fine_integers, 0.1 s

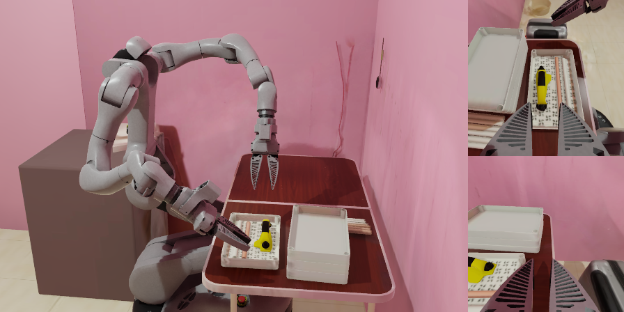R 435 -524 125, 82 1 -58, 0 -100 -1, 31. L 473 -196 166, 0 -50 -87, -100 1 0, 53. Camera 530 -1766 849, -10 93 -34, 99 10 0
43475,-52448,12503,-27847,24,-14390,3077,47297,-19592,16593,19212,-19339,5162,5257

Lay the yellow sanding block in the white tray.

done
